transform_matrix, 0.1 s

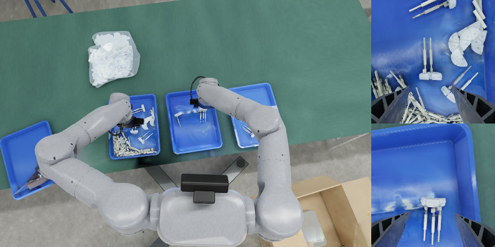R 509 -30 59, 13 0 -99, 2 -100 0, 52. L 376 315 79, 0 0 -100, -1 -100 0, 51. Camera -2 44 1268, 33 1 -94, 4 -100 0
right matrix: 0.991 0.022 0.134 0.509 0.023 -1.000 -0.001 -0.030 0.134 0.004 -0.991 0.059; gripper: 0.052
left matrix: 1.000 -0.014 0.000 0.376 -0.014 -1.000 -0.001 0.315 0.000 0.001 -1.000 0.079; gripper: 0.051

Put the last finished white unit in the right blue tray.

right matrix: 0.991 0.022 0.133 0.513 0.022 -1.000 -0.001 -0.030 0.133 0.004 -0.991 0.040; gripper: 0.053
left gripper: 0.052
